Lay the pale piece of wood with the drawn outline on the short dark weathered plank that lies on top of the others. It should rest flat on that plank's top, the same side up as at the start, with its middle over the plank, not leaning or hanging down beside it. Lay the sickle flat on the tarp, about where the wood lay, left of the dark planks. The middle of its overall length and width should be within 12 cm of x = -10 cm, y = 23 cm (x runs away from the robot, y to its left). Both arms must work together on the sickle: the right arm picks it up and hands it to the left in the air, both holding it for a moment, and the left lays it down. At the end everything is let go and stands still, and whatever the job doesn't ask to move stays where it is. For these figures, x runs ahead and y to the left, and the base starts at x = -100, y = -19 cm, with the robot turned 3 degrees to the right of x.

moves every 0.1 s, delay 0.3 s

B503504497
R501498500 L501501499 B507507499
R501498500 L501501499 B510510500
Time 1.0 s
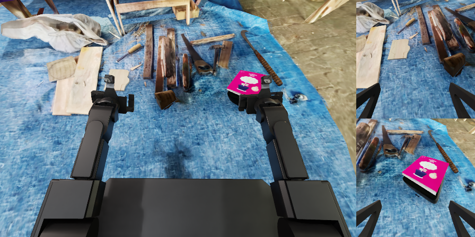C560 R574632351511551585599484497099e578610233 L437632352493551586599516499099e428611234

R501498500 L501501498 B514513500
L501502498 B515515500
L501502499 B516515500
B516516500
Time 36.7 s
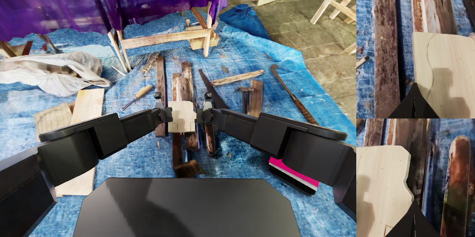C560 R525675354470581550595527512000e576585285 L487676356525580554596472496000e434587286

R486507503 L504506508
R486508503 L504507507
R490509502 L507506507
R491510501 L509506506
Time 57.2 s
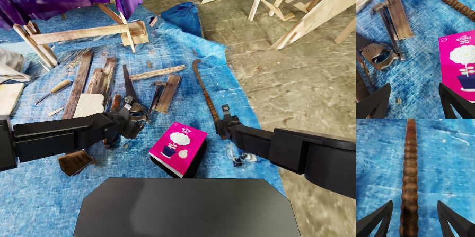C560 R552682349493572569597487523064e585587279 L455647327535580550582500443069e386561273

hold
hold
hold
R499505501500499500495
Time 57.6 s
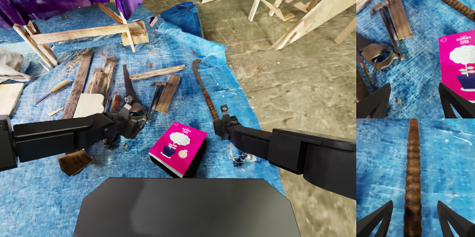C560 R551683348493572569597487523064e584588279 L455647327535580550582500443069e386561273

R499508502500499500495
R501513504500501499493
R503515505
R505513503
R507512502
R508511502
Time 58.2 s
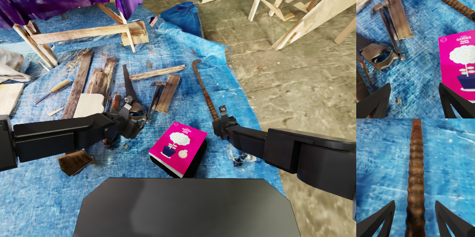C560 R549686350491571570596488525056e580589280 L455647327535580550582500443069e386561273

R507510502
R504509502
R504507502
R505507502499501500494
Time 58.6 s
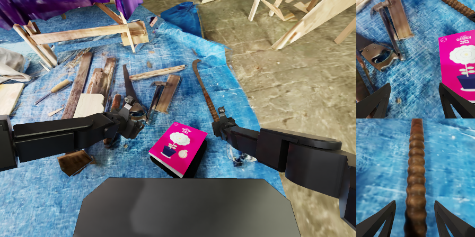C560 R550689350492571569596487525056e574590281 L455647327535580550582500443069e386561273

R505508502500501500494
R506506503
R505504502500502499460
R504501502500502500460
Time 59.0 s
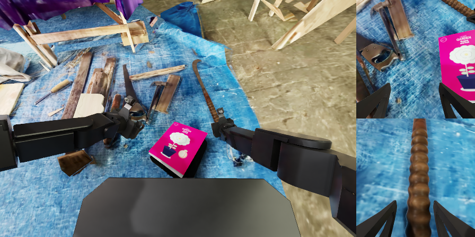C560 R550692351491572569596487526049e570591281 L455647327535580550582500443069e386561273

R503501501499501501465
R502500502500501501466
R502500502500501501466
R502500502500501500466
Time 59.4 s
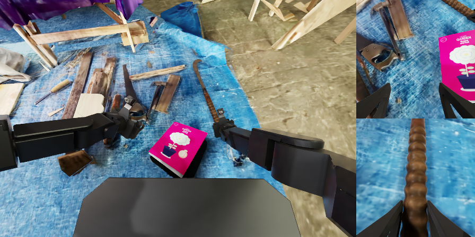C560 R551693351492571570596486525035e568592282 L455647327535580550582500443069e386561273

R502500502
R502500502
R502500502
R502500501
R502501500
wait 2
R500497500500500502490 L501501499501501500500
R500493499500500504490 L501500499501502500500
R500482498501499508490 L504499498501504501500
R502473497502498511490 L505498498501506501500
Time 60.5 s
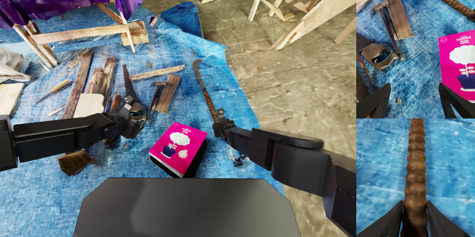C560 R551693351493572569596487524035e570591281 L455647328535580550582500443069e386561273

R499463497503498510490 L507496497502507501500
R496458498504497507490 L506495497503508502500
R490459504505496507490 L505497496501507502500
R486457505506496506490 L503497497501506502500
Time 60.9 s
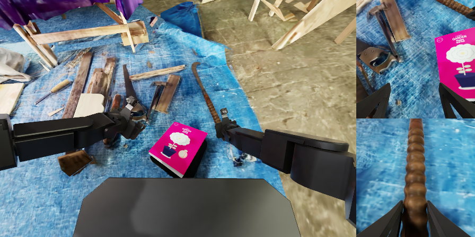C560 R552688346487573567597495525035e582589279 L458646327537579549577503437069e386561274

R489452507507497504490 L503496498502507502500
R493449508507496503490 L504497497502507501500
R494447509508493502490 L504496497503508502500
R490446507509491502490 L504495496503509503500
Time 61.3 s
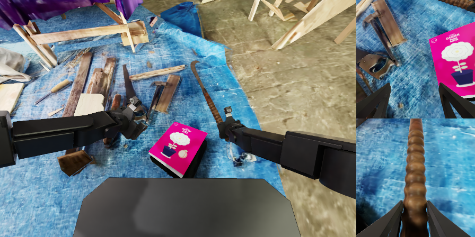C560 R549677342481572567596500528035e595584276 L461644326541578547570505429069e386559275

R490460507507493502490 L503496497501506501500
R487472502506489501490 L503496497501506502500
R485477498507485499490 L503496496502508503500
R485475497508482498490 L506494496503511502500
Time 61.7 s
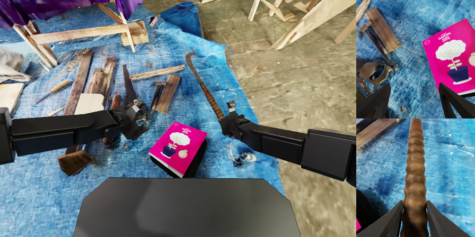C560 R548663342475568569594500535035e603579275 L464642325545578545562509422069e387558277

R486477497508481499490 L507493496503511502500
R486477498508481499490 L506494497503510503500
R487478498508482498490 L508494496503510502500
R487479497508482498490 L509494496503511502500
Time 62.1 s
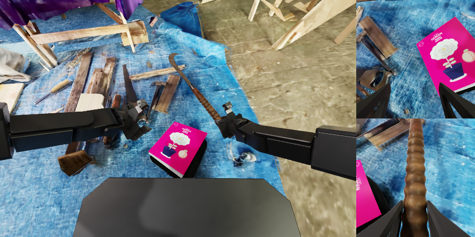C560 R541660337461566564583496556035e605575276 L467640324548578541551514415069e387555279

R485479496507482499490 L510494495503511502500
R484479496507482499490 L510494496503511502500
R485479496508482499490 L510494495503511502500
R485479496507482500490 L509494496503511502500
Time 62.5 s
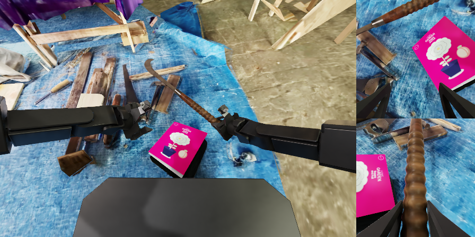C560 R535657333448565556566489574035e607571279 L469637322551578537537519409069e387553280

R485480495507481500490 L512493496503511502500
R485480496507481499490 L513493496503511502500
R484480495507482499490 L516493495502512501500
R482480495507483500490 L515494495502511501500
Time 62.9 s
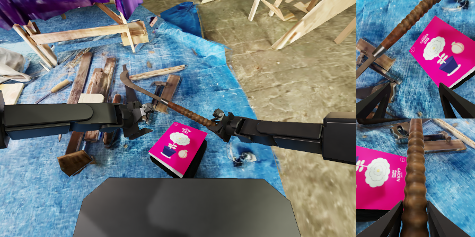C560 R529654328436564543543483589035e606567282 L471634321552578533523524406069e388550282

R482481495506484501490 L513495497503509501500
R484483496505487502490 L511497496502507501500
R483484498504490502490 L509499495501506500500
R481484499504490502490 L508499497501505500500
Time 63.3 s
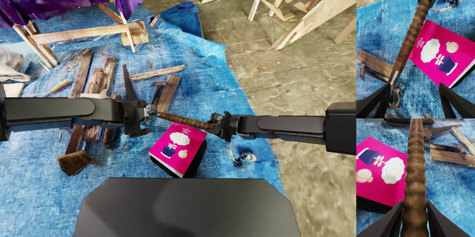C560 R526651324431565531521477595035e606563286 L475632320554579529510528405069e389548285

R480484498504490503490 L506499498501504500500
R480484498504491503490 L507498498501504500500
R483485499503493503490 L506499498500503500500
R483486499503492503490 L507500497500504500500
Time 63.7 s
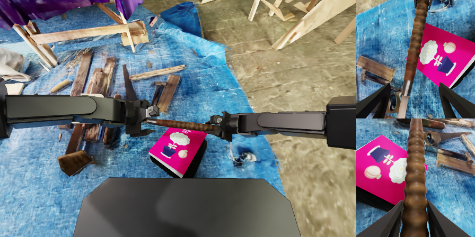C560 R524650322429565525511475596035e605560288 L476631319555579527504530405069e390547286

R482485499504492503490 L508500497501504500500
R484486500503494503490 L506500499
R487487502503496503490 L505500498
R489488502502497503490 L504500499
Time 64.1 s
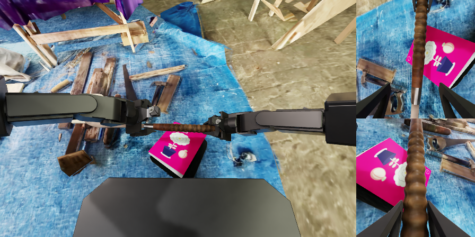C560 R522649320427566520503473596035e604559289 L477630319555579525501530405069e390546286

R489488502502498503490 L504501498
R488488502502498503490 L504501499
R488488502503498504490 L504501498
R490490502502498503490 L504501499
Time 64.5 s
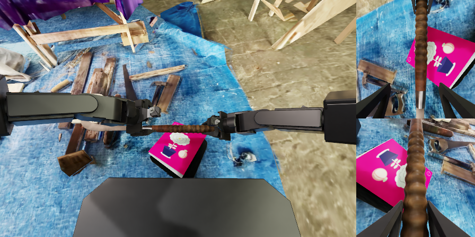C560 R521649320427566519501473596035e603559290 L477630319556579525501530405069e390546287

R494496501 L502501499
R497498502
R499499502
hold
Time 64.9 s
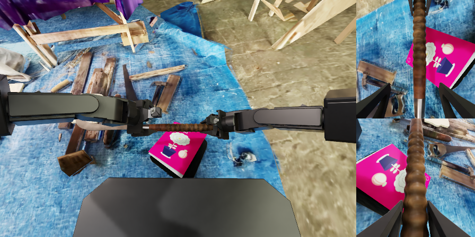C560 R519646320425564519500472596035e603558290 L478630318556579525500530405069e391546287

hold
hold
hold
hold
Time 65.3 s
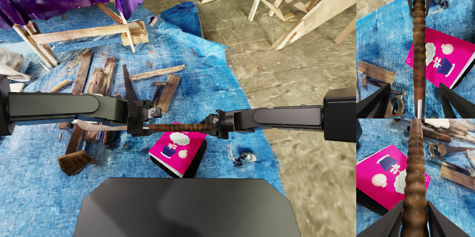C560 R519646321425564519500472596035e603558291 L478630318556579525500530405069e391546287

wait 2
B499504500
B498509500
B498514500
B498518500
B498520500
B499521500
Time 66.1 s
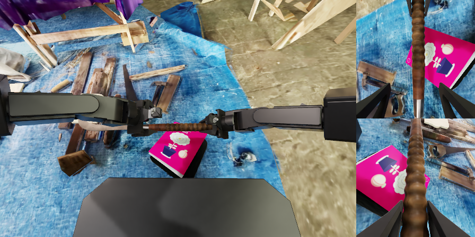C560 R518645321425564519500471596035e602558291 L478630318556579525499530405069e390546287

B499521500
B499521500
B499521500
B499521500
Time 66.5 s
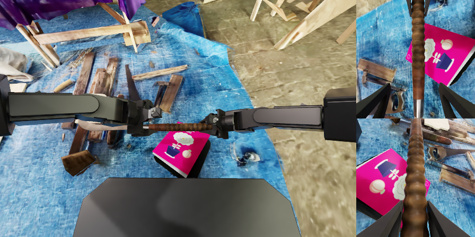C560 R518645321425564519500471596035e603558291 L478630318556579525499530405069e391546287

B499521500
B499521500
B499522500
B499522500
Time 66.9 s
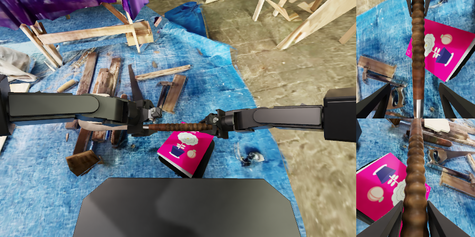C560 R518645321425564519500471596035e603558291 L478630318556579525499530405069e391546287

B499522500
B499521500
B498521500
B498521500
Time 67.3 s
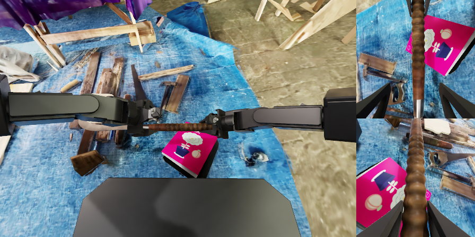C560 R518645321425564519500471596035e603558291 L478630318556579525499530405069e391546287

B498521500
B499521500
B499521500
B499521500
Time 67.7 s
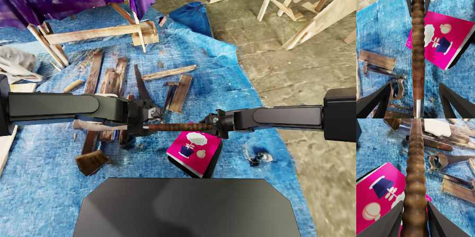C560 R518645321425563519500471596035e603558291 L478630318556579525499530405069e391546287

B499521500
B499521500
B499521500
B499521500
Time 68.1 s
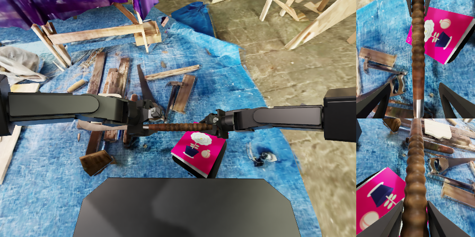C560 R518645321425563519500471596035e603558291 L478630318556579525499530405069e391546287

B499521500
B499522500
B498522500
B498522500
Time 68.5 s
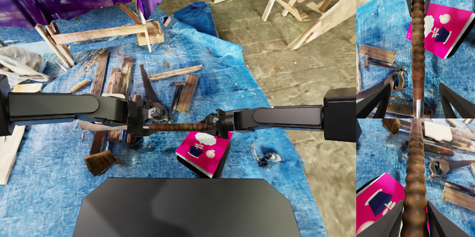C560 R518645321425563519500471596035e603558291 L478630318556579525499530405069e391546287

B498521500
B499521500
B499521500
B499521500
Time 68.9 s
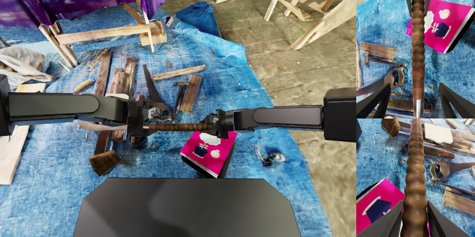C560 R518645321425563519500471596035e603558291 L478630318556579525499530405069e391546287

B499521500
B499521500
B499521500
B499521500
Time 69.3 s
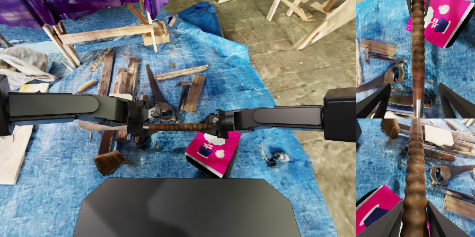C560 R518645321425563519500471596035e603558291 L478630318556579525499530405069e391546287

B499521500
B499521500
B499521500
B498522500
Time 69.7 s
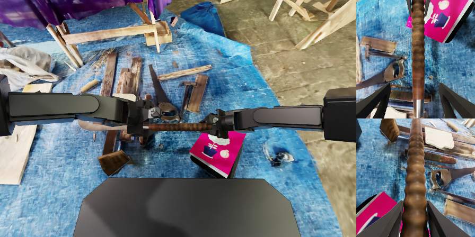C560 R518645321425563519500471596035e603558291 L478630318556579525499530405069e391546287

B498522500
B498522500
B498521500
B499521500
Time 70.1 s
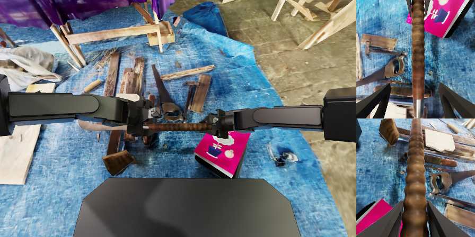C560 R518645321425563519500471596035e603558291 L478630318556579525499530405069e391546287

B499521500
B499521500
B499521500
B499521500
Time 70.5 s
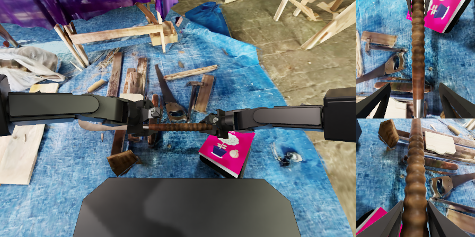C560 R518645321425563519500471596035e603558291 L478630318556579525499530405069e391546287

B499521500
B499521500
B499521500
B499521500
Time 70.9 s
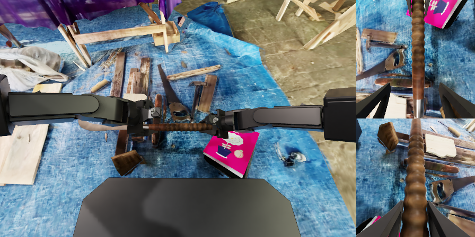C560 R518645321425563519500471596035e603558291 L478630318556579525499530405069e391546287

B499521500
B501521500
B503520500
B505520500
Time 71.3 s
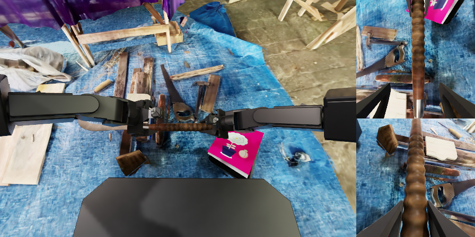C560 R518645321425563519500471596035e603558291 L478630318556579525499530405069e391546287

B507520500
B509519500
B510519500
B510519500
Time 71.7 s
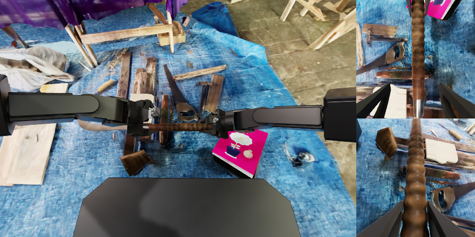C560 R518645321425563519500471596035e603558291 L478630318556579525499530405069e391546287

B510519500
B510519500
B510519500
B510519500
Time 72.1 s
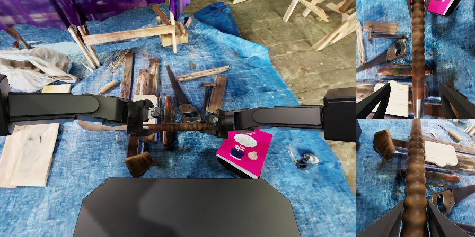C560 R518645321425563519500471596035e603558291 L478630318556579525499530405069e391546287

B510519500
B510519500
B510519499
B510519500
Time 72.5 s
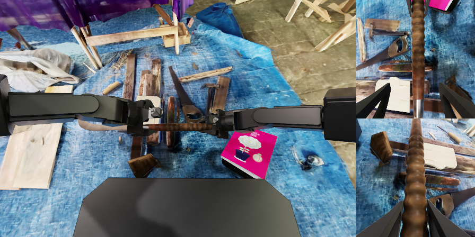C560 R518645321425563519500471596035e603558291 L478630318556579525499530405069e391546287

B510519500
B510519500
B510519500
B508514500
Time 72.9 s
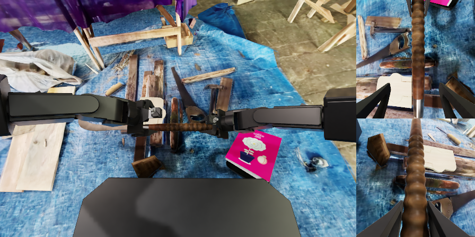C560 R518645321425563519500471596035e603558291 L478630318556579525499530405069e391546287

B506510500
B503506500
hold
hold
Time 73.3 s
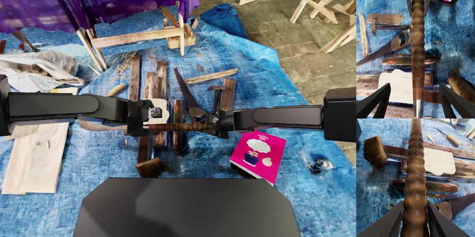C560 R518645321425563519500471596035e603558290 L478630318556579525499530405069e391546287

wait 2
L503505501
L506509502
L512518502499501500494
L516527501499501500494
L517532500499500501491
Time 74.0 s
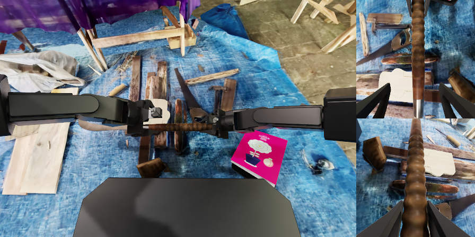C560 R518645321425563519500471596035e603558291 L478630318556579525499531405069e392547288

L514534494497500501496
L510527493
L507522496498500500496
L507520497498499500495
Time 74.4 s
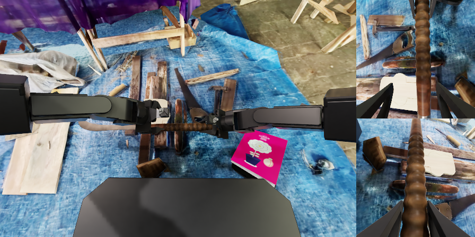C560 R518645321425563519500471596035e603558291 L485637321557578525498532405059e397551291

L507522494
L508520492
L506517493
L505517493
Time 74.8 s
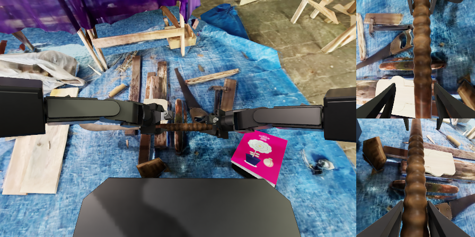C560 R518645321425563519500471596035e603558291 L487641323556579525499531405054e401554293

L506517493
L507518492
L506516491
L504513491498501500460
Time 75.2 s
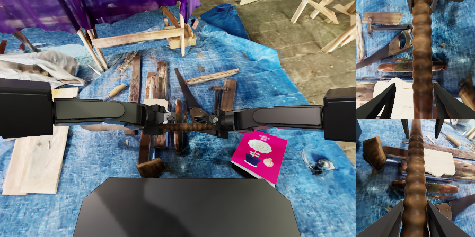C560 R518645321425563519500471596035e603558291 L488644324556579526499531405054e404556293

L502511491498501500460
L502509494499500501460
R500502498 L502508496499499501468
R500502498 L503507495499500500468
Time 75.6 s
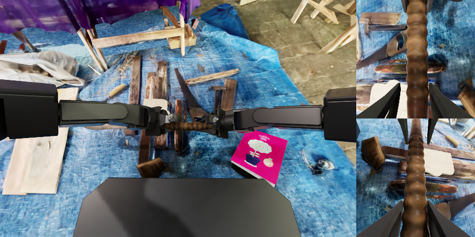C560 R518645322425563521501470595035e603558291 L489646322557579524498530405033e405558294

R499501498 L502507496499500500468
L502506497
L501505497
R498500499 L500504497
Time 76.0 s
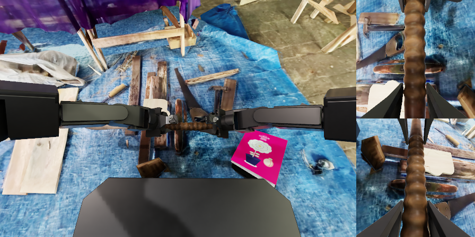C560 R519645322426564520501471596035e603558291 L490647322557578524499530405033e405558294

R497500499 L500503498
R498500499 L500503498
R497500499 L500502498
R498500499 L500502499
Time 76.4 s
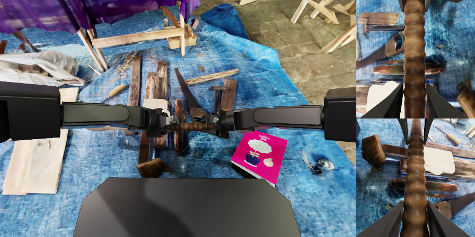C560 R519646321426564520501471596035e603558291 L490647322557579524499530405033e406559293

R498500499 L500502499
R498500499 L500502499
R498500499 L500502499
R498500499 L500502499
R498500499 L500502499
R498500499 L500502499
R498500499500500501532 L500502499
R498500499500500501532 L500502499
R501503500500500499528
R513514503499502494508 L503493502
R512512504500502495500 L505489505502501497490
R509508505500502497500 L504489507502500498490
R507507503 L502491508
